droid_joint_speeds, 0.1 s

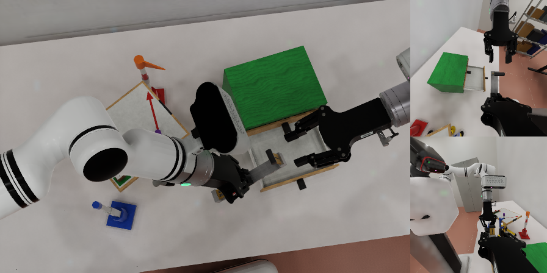R joints 40 60 34 52 -12 91 -109, 287 -162 306, -10 92 -37, 98 4 -18, 37. L joints -73 -84 140 88 -103 -52 16, 270 -77 235, -10 -55 -83, -98 -11 19, 12. Camera 171 13 935, 25 -6 -97, -23 -97 0

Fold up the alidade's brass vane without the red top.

[-0.40, -0.08, -0.01, 0.45, 0.18, -0.39, 0.12, 0.38, 0.29, 0.35, 0.21, 0.75, 0.60, 0.59, -1.14, 1.00]
